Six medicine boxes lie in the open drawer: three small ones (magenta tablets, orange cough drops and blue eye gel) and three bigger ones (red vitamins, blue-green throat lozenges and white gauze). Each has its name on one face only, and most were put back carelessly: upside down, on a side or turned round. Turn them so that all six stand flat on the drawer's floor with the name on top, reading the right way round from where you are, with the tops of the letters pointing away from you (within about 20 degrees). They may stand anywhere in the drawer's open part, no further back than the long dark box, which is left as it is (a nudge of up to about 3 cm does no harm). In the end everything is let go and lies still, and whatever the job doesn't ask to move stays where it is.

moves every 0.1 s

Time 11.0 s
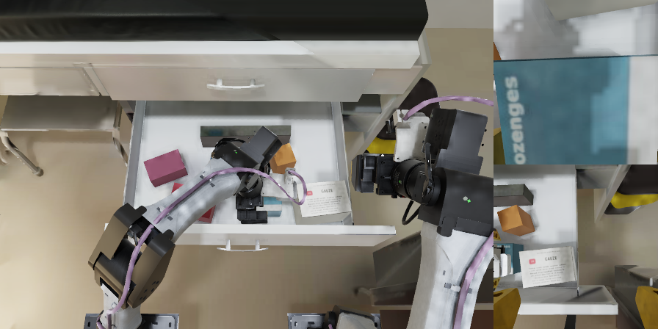C569 R562655306499588548600501501081 L510718311525597500500500400094

L494473494
L494463495
L493457494
L491452492
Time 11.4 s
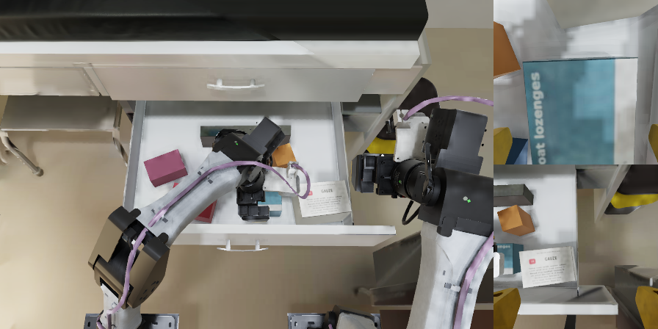C569 R562655306499588548600501501081 L510710312525597499500499400094

L489449490
R493502502500495499500 L485443490500499500500
R487504505499491499500 L482439491500498500500
R468511511497481498500 L474434491502496498500
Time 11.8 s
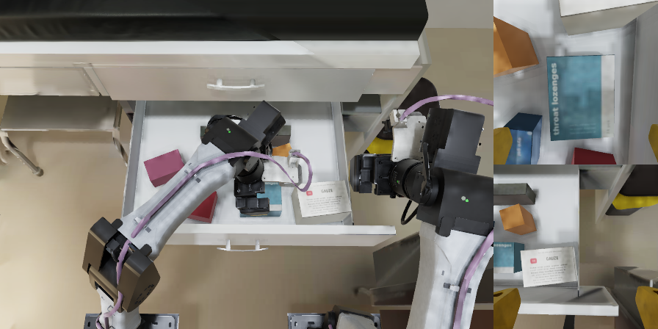C569 R560655307498588548600500505081 L509693312527596501502501400094

R452518516496473497500 L467432490504495497500
R435529521494466496500 L451436484505491497500
R428536524493463496500 L440440480505489497500
R424540524493463496500 L427450476505485497500
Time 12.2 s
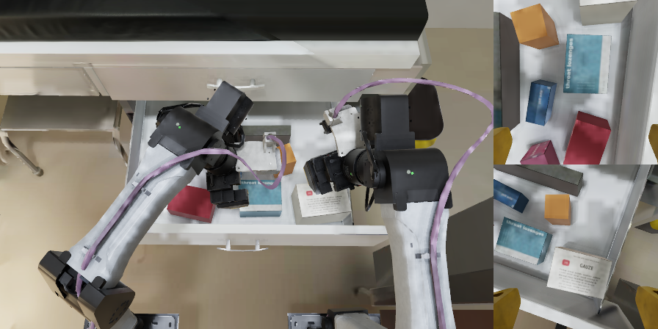C569 R539663312485591538591498541081 L495672311531594512512509401094

R424541523494464496500 L419462472503482499500
R423542520495466496500 L416476470501479500500
R422541519496468496500 L417482471500476500500
R421541517497470497500 L418493474500473500500
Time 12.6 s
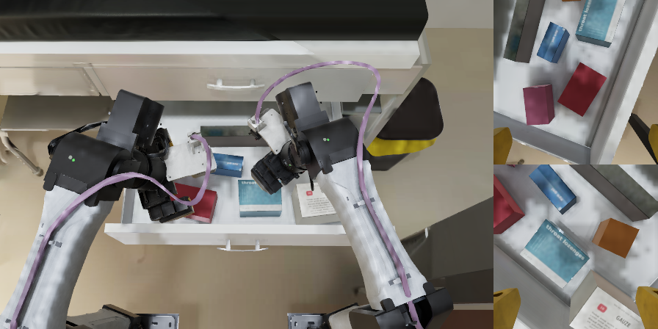C569 R514678317479595523570498571081 L467661304529593525538513408094

R421539517498472497500 L420501477499470500500
R420535516500473499500 L422516480497468501500
R418533514500475500500 L425526484495467500500
R420537502500476500500 L427539487492466500500
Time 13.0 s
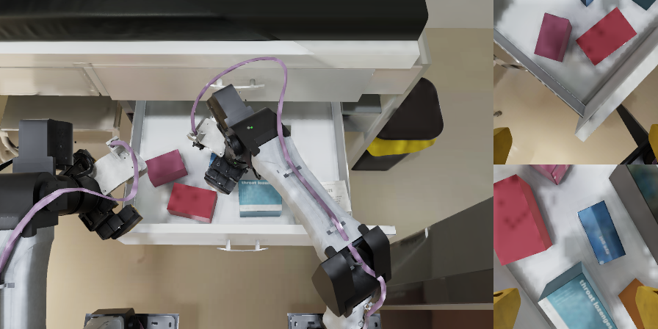C569 R492690321477596515550498586081 L443664298519593531567511426094

R422540491499477500500 L429545492492466499500
R431539482498479499500 L438545494492471498500
R437535481499482500500 L444542496493475498500
R454525486499487501500 L461532498495483498500
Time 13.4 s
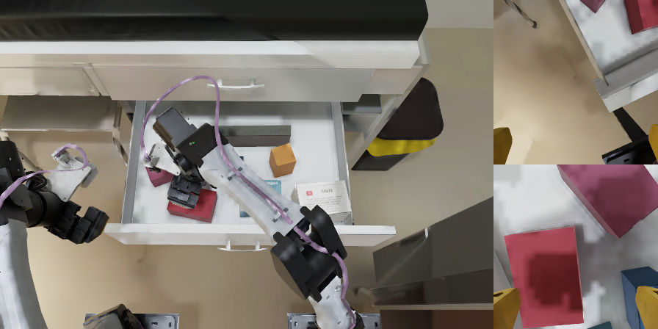C569 R467705316476597508527499596081 L419679294510596525591501458094

R468517490499491501500 L474525500496489499500
R482508496499495501500 L488515500499496500500
R490503499 L495509499
R494502498 L499507497
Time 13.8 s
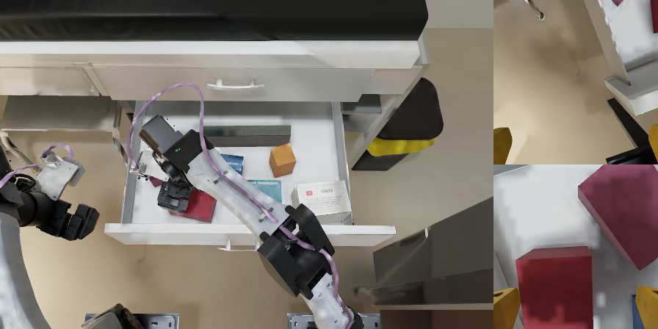C569 R462707315475597507523499597081 L414682295509596525593501464094

R495503497 L500506497
R495503496 L501506496
R497504496 L501506496
R498504495 L501505496
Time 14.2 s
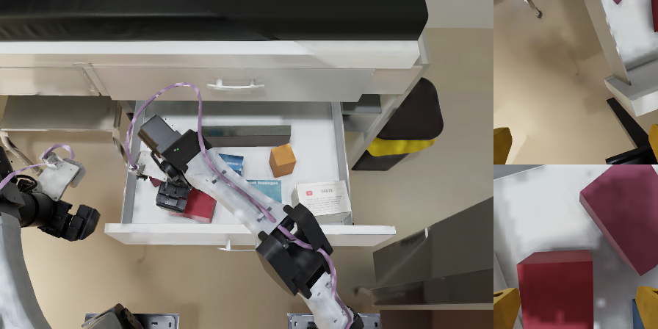C569 R461708315475597507522499598081 L414683295509597524593500464094

R500502496 L500502497
R501500498
hold
L500498499
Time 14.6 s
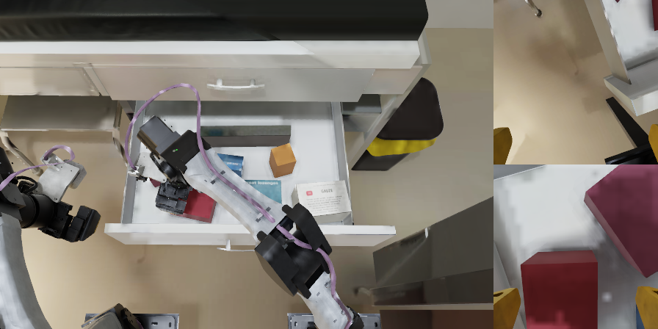C569 R461708314475597505521500598081 L414684294509597524593500464094

hold
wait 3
R498500497501500501500
R495500494
R495508492
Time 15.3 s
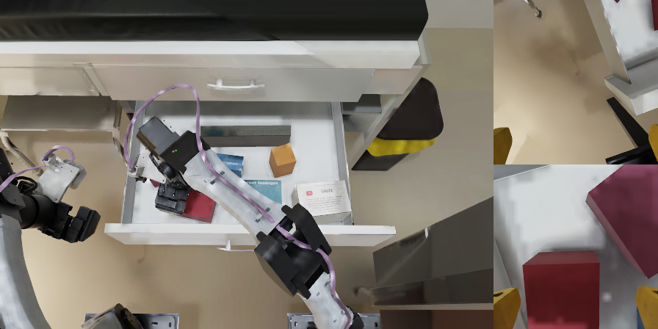C569 R460708313475597505520500598081 L414684294509596525593501464094

R497516490502500501500
R501524492
R502523497502501501500
R500513502503502503500
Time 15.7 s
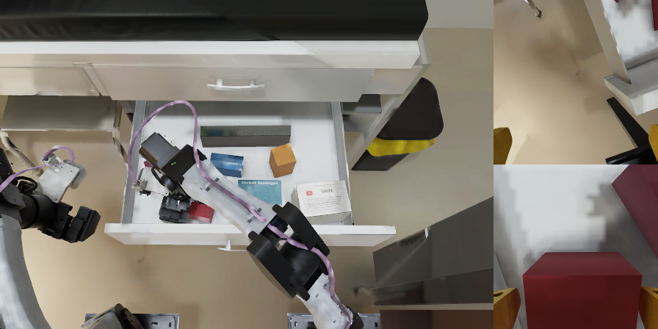C569 R461718309478597502519502598081 L414684294509596525593501464094

R499508504504502503500
R500504503503502502500
R500499503502502502500
R500496503502502502500
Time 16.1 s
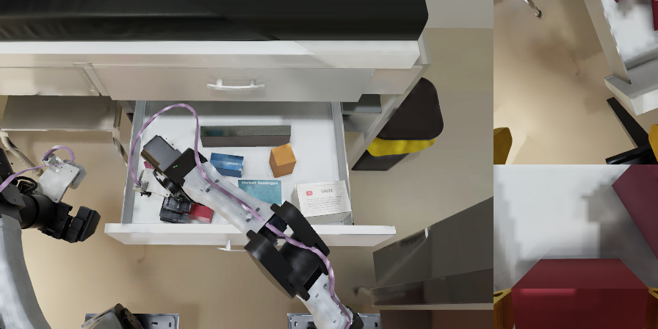C569 R460720309477597503519501598081 L414684294509596525593501464094

R501496502502502501500
R501496502
R502497501
R502497501
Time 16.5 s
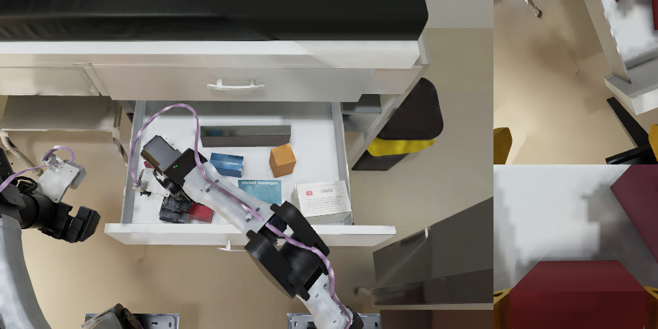C569 R460721310476597503520501598081 L414684294509597525593501464094

R502496501
R501494502
R501493502
R501495502
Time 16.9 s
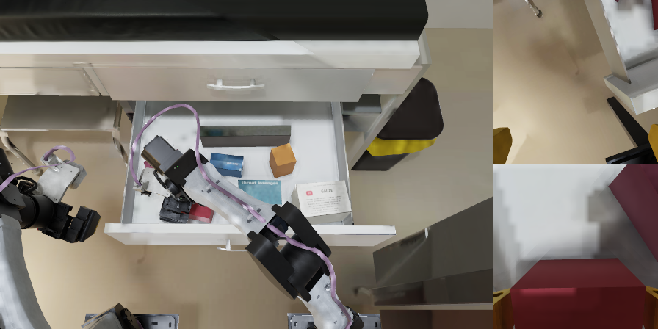C569 R460720310476597505520501598081 L414684294509597524593501464094

R501498501
hold
R501502500
R501502500
R501502499
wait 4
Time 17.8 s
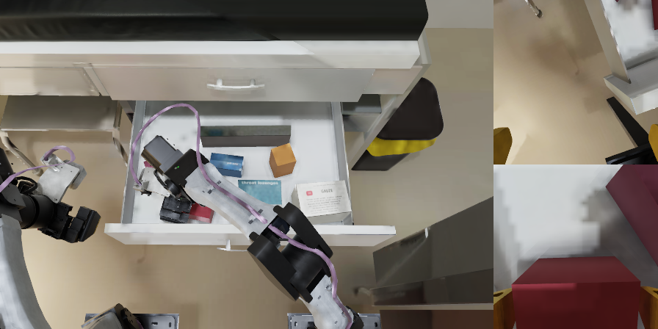C569 R461719310476597505521500598081 L414684294509597524593501464094

R500501500500500500460
R500501500500500500460
R500501500500500500460
R500501500500500500460
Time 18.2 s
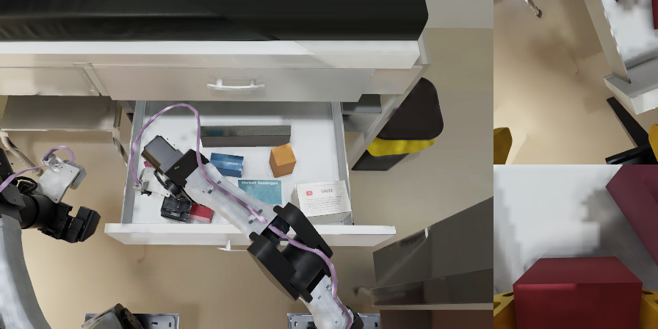C569 R461719310476597505521500598067 L414684294509597524593501464094

R500501500500500500460
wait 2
R501501499
R502501498499500499490
R503495497
R504489496498500498490
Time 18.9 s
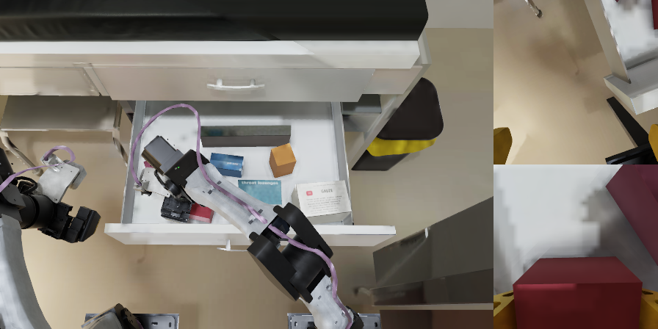C569 R461720310476597505521500598067 L414684294509597524593501464094

R505478496498500498490
R504467496 L500499500
R502453500499501500490
R499442503501502502490
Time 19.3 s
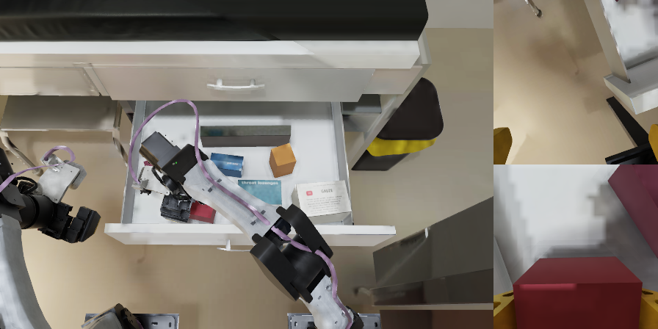C569 R462713309478598503521501598067 L414684294509597524593500464094

R498435508503506506490
R499436509504509508490
R503440511505516512490 L502499501500499499500
R505443515506523515490 L503499501500498497500
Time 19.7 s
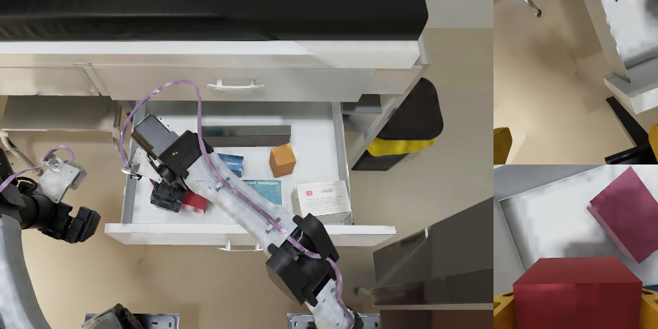C569 R460697312471595510530499596067 L414684294509597524593500464094

R514444517505534522490 L514496505501495491500
R520447519505542529490 L525493509503493484500
R526451519504548536490 L547484519503490470500
R525449523504552542490 L565476528503488460500
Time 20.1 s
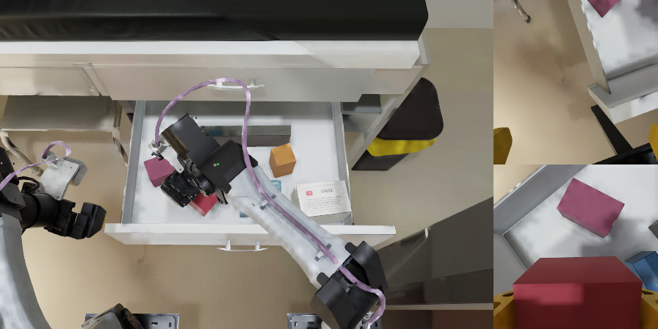C569 R470685313458587526564508576067 L420681296521594527595487471094

R521449525504552548490 L584469535498488448500
R519448526504550552490 L594466536493488441500
R520452522503547556490 L598464535483490438500
R522453520503544559490 L598461534477493437500
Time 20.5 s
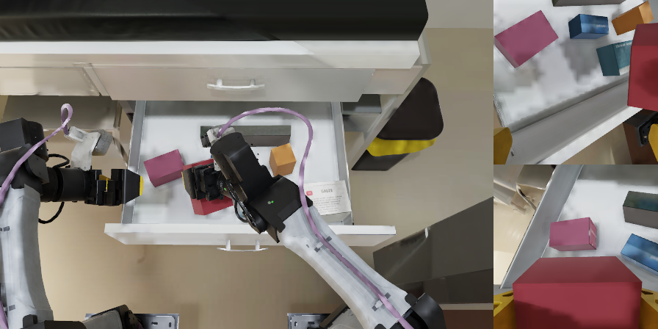C569 R481679314445567549583541537067 L446674307562574525578441481094

R522455516503539562490 L590463532473497444500
R521455514504535564490 L582466529471500450500
R518456514504529564490 L561472523476502462500
R517456514504525564490 L544477518482502471500
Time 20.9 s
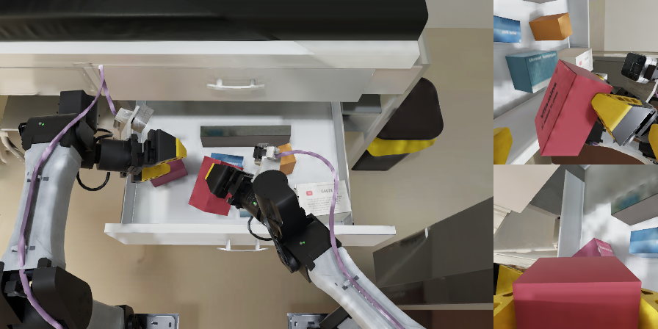C569 R489679313439544566564576508067 L468669315587548510548412498094

R515455516504520563490 L525482510489501481500
R515455516505517562490 L514486506494500488500
R514456516505514559490 L508490503497500492500
R513460515506511556490 L507493503498500494500
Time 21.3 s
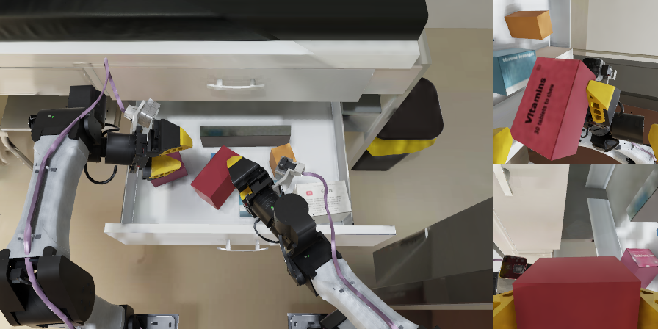C569 R494679316439515578513599491067 L472665318592538507537407506094

R512467514505508548490 L506495502499501495500
R512472512505506542490 L506495502499501495500
R510470510506504532490 L505497502499501496500
R508471508508503525490 L504498502499501497500
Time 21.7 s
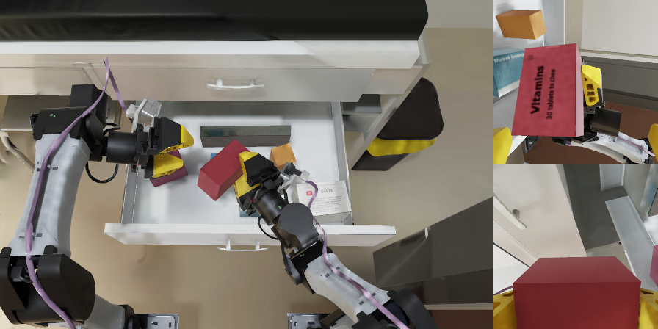C569 R496680319442500582480597485067 L473664318594534506534406507094

R506471505509502517490 L502499501
R505475503508502511490
R504478503507502508490
R504481503507502506490
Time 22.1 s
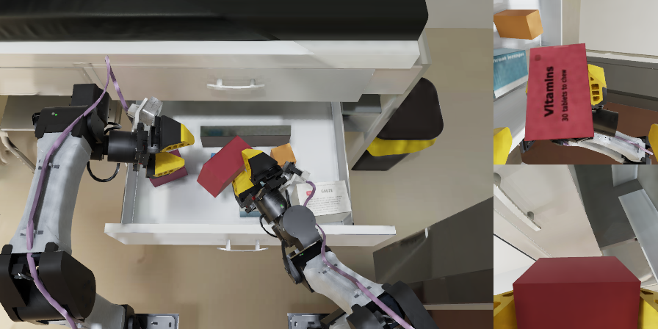C569 R497678320443494582471595487067 L474664318594533506533406507094

R504482503507502505490
R504484503506502504490
R503487503505502503490
R502491502503501502490
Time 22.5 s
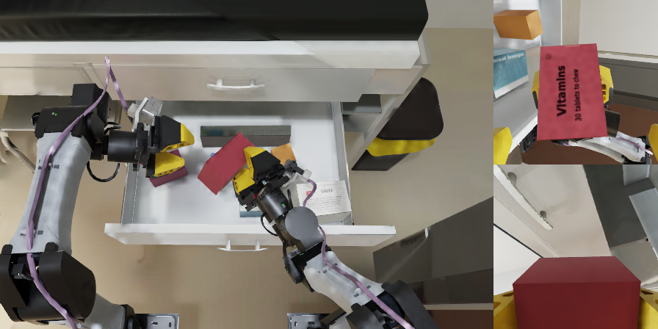C569 R498675320444489582468594491067 L474664318594533506533406507094

R500493502
R500496502
R499497501
R499497501
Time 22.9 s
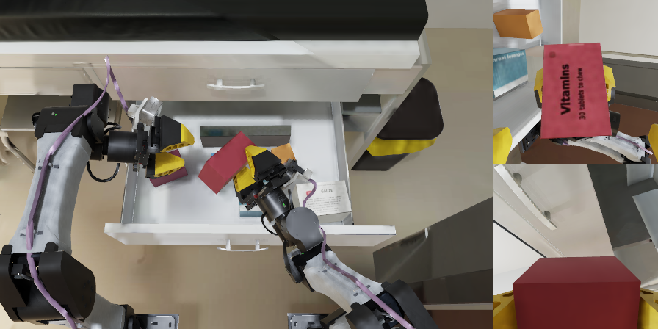C569 R498674320445488582467594492067 L474664318594533506533406507094

R499497501
R499497501
R499498501
hold
hold
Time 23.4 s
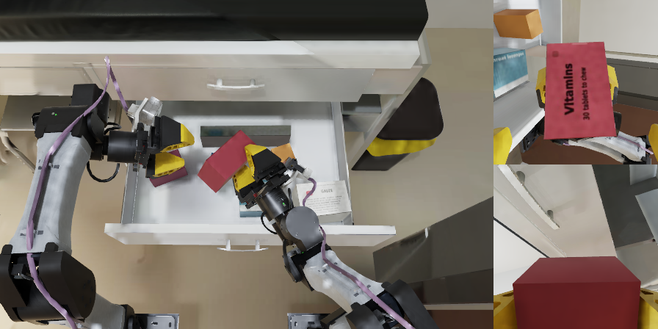C569 R498673321445487582467594492067 L474664318594533506533406507094

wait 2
L503502503500499501500
L506503506500498501500
L512506505
L516509503
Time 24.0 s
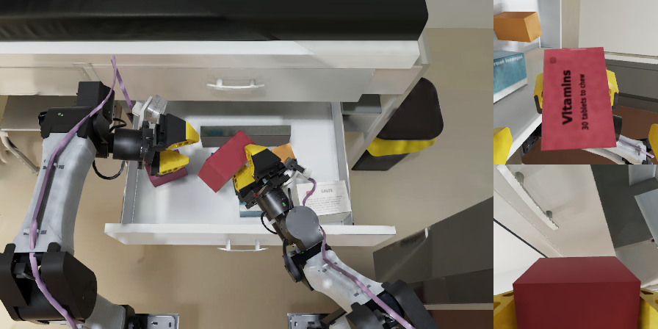C569 R498673321445488582467594492067 L476665320594533506532406507094

L518509500
L519505501501497501500
L519503503502497501500
L519504505502497501500
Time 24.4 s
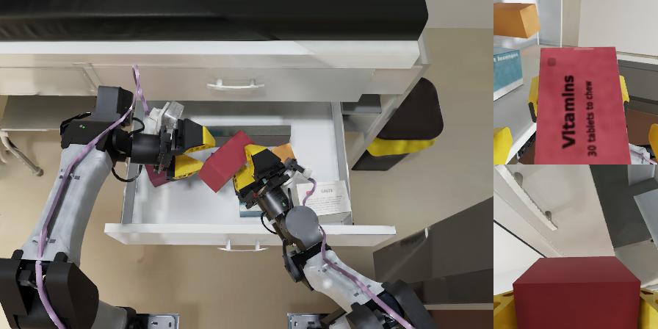C569 R498674321445488582467594492067 L484668319594533504532406510094

L519505504502497501500
L519506503502497501500
L514504502502497501500
L510501502503497501500
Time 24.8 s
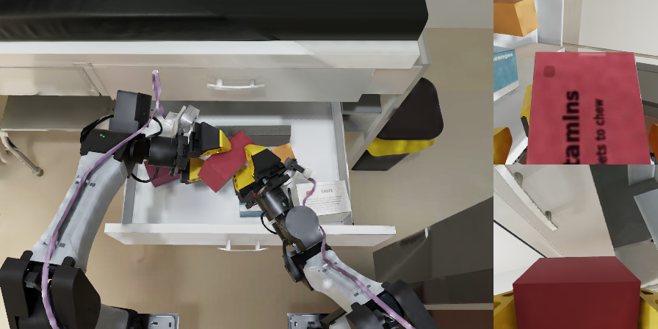C569 R498673321445488582467594492067 L490671318594533502533406511094

L504499503503497501500
L501498502503497501500
L499497501503497501500
L498497500503497501500
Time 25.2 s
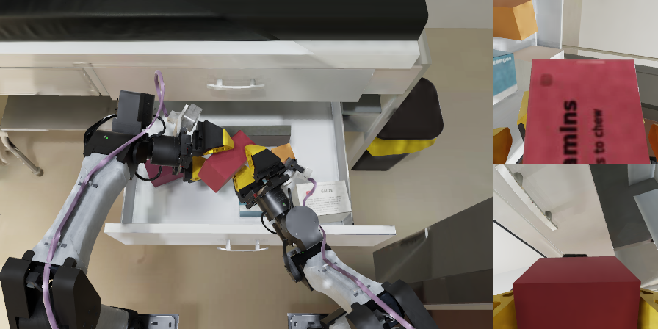C569 R498673321445488582467594492067 L491672319594533503533406512094

L498498499503498501500
L498498499503498501500
L499498500
hold
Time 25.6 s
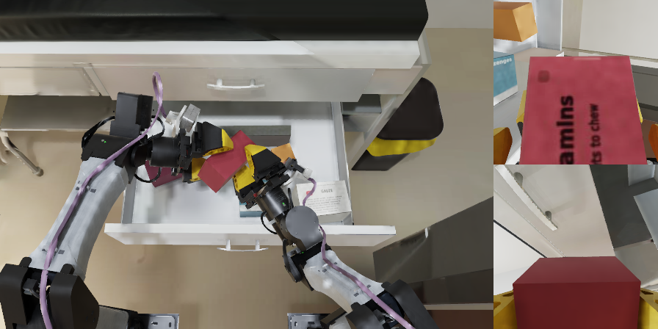C569 R498673321445488582467594492067 L491671319594534505533406510094

hold
hold
hold
L500500499499500500460
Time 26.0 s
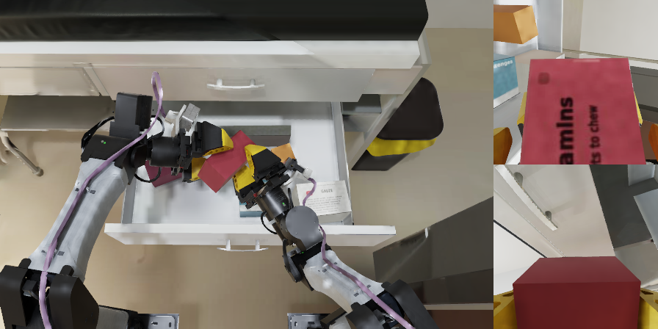C569 R498673321445488582467594492067 L491671319594534506533406510085

L500500499499500500460
L500500499500500500460
L500500499500500500460
L500500499500500500460
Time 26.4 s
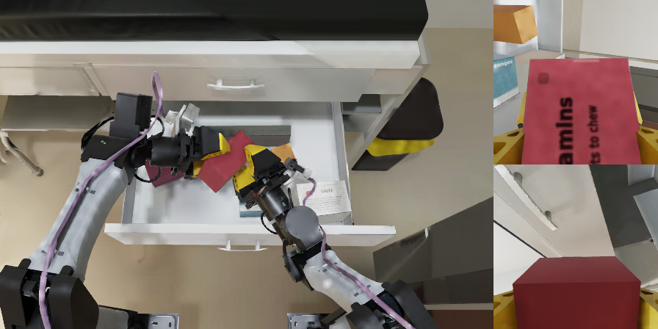C569 R498674321444488582467594492067 L491671319594534506533406510062

L500500499500500500460
R500499500501500500528
R500499499501500500528
R500499500501500500524
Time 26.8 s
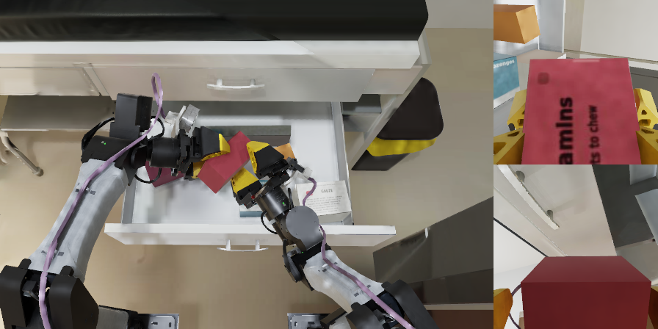C569 R498673321444487582467594493093 L490672319594535507534406510062

L500498500
R500502500 L501497500
R500503500 L501497500
R500503500 L500497500
R500504500 L500498500
R502506496498500498500 L500498500
R505509491498500498500 L500498500502501499490
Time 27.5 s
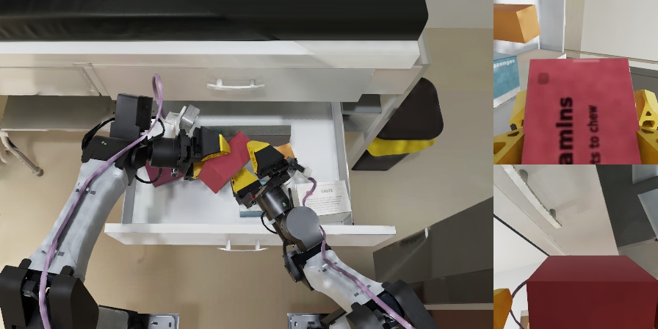C569 R498672320445486582466594493094 L491672319594535506534407510062

R511513484496501496500 L499499500508503501490
R515519478495501494500 L498501499513504503490
R518521479493502491500 L495502498523507506490
R518523482491503488500 L493503497532510509490
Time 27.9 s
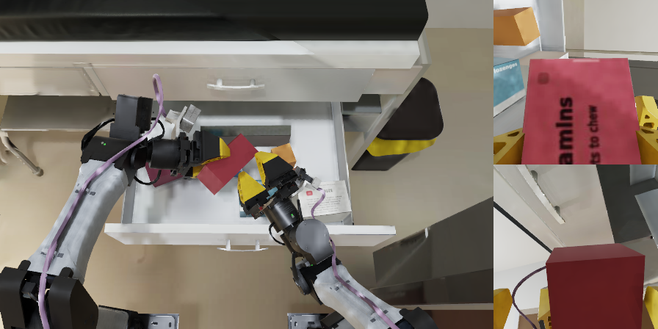C569 R502672314445487583468595494094 L490672318593536506536407497062

R520517487491504484500 L490505497541513512490
R520517489490504481500 L489505497546517514490
R521517493488505477500 L489505498550520516490
R520515497487506475500 L489505500551523517490
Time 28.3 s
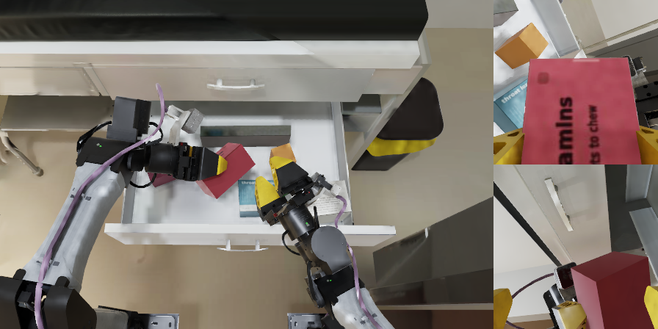C569 R510668311450494586480598495094 L488673316589545508543422455062

R521510499487506472500 L489509500550525518490
R524510500486506469500 L488512500549527518490
R528517501485506464500 L487520498546529519490
R530524501484505461500 L486526497544531519490
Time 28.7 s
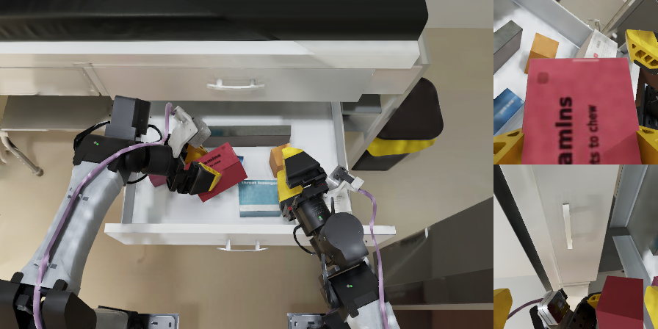C569 R519662313458510590505600492094 L485676315583555509536459416062

R533530502482503457500 L486533496539530519490
R535531503481501455500 L485540496534530518490
R536529508480499456500 L487546495525526515490
R535531511479498459500 L489550495518522513490
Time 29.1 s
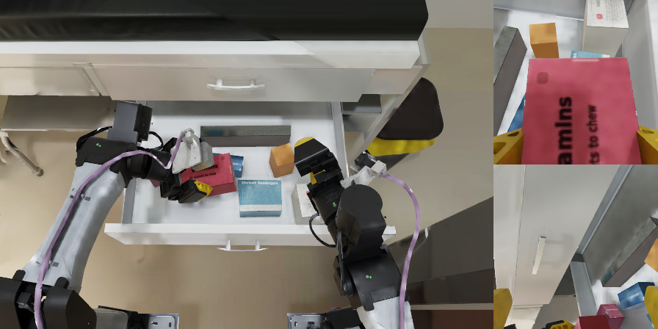C569 R531663317474533591541589480094 L482684313576565508514495401062

R527532508481497468500 L492556496511516510490
R519528502484496476500 L494561498507512507490
R509519495489496485500 L496565498503509505490
R504509495494496492500 L497566499501506504490
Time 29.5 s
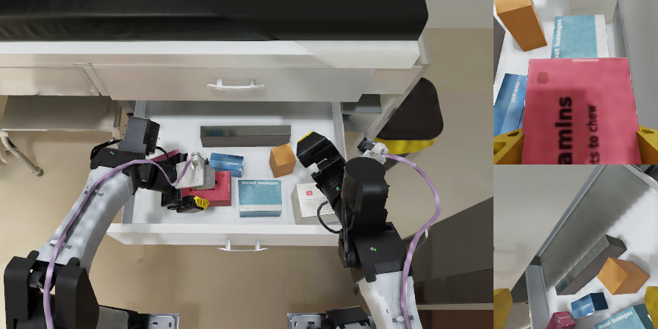C569 R537669320482550585560574470094 L480700311572569503503502400062

R501506495496497496500 L498558500500504503490
R500507496496498497500 L499549501500502502490
R499506496496499498500 L499537502500501502490
R499505497497499499500 L499530500499501502490
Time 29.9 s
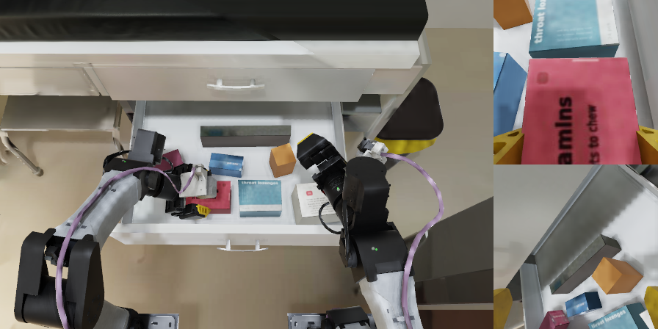C569 R537670320482552584563572469094 L480713310572570502501503400062

R499504498 L499523499
R499503498 L499518497497501502490
R499502499 L499515496496501501490
L499514495496500502490
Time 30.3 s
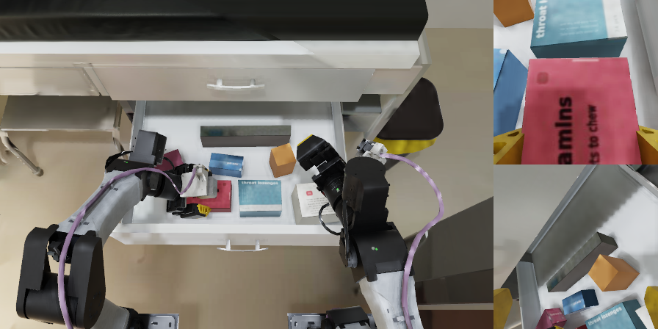C569 R537671319482553583563571468094 L480714311572570503500505400062

L499514494495500502490
L498514494495500502490
L498512494495500501490
L498508496497500501490
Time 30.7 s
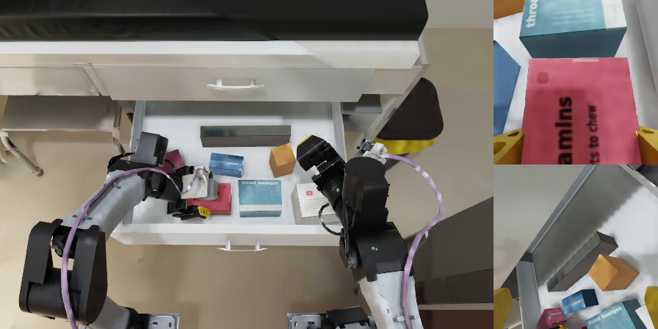C569 R537671319482553583563571468094 L480717310571570501500501400062

L499503498
hold
hold
hold
L500500498499500500528
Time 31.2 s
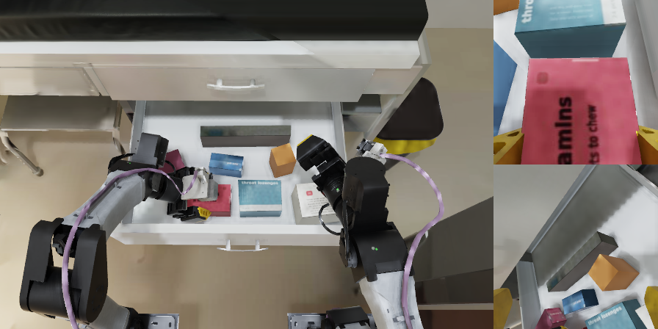C569 R537671319482553583563571468094 L480718310571571501500501400063

L499500497498500500528
L499495496498500500524
L499490495497500501500
L499480497
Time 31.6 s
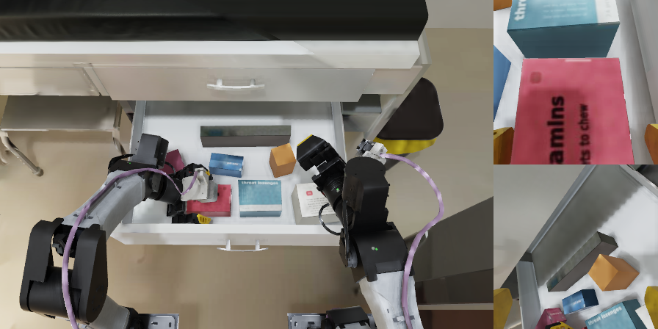C569 R537671319482553583563571468094 L480718308570571498500498400088

L499469500
L498459507503500503500
L497454511505500505500
L496455521508500509500
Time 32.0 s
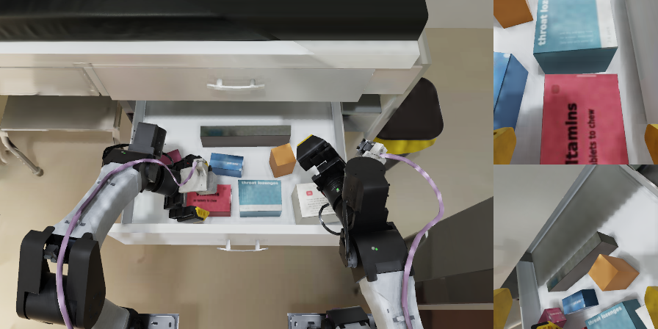C569 R537671319482553583563571468094 L479708312569573500500500400088

L496459527510500512500
L495470528512501516500
L494481528513501519500
L492498528513501523500
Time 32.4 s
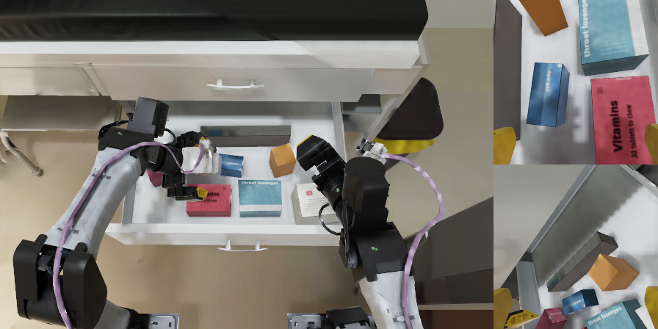C569 R537671319482553583563571468094 L479697321558581510497514401088

L491510532514500526500
L493522535513500526500
L495527538514500524500
L496524535512500519500
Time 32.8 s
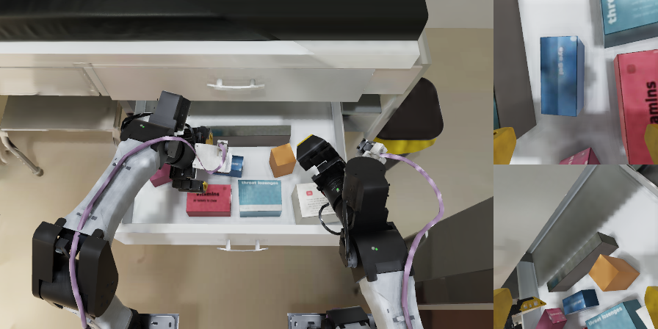C569 R537671319482553583563571468094 L479706328538591515490520402088

L497517531511499514500
L497504525509499509500
L499496519508499505500
L500492515507499502500
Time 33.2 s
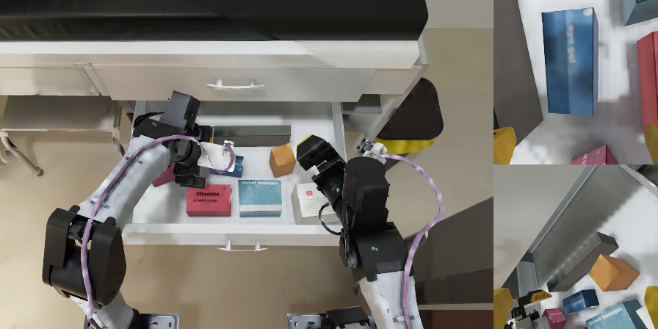C569 R537671319482553583563571468094 L478710332529594518488523403088

L501493512505499501500
L501493510504499501500
L501493509504499500500
L501495508503500500500
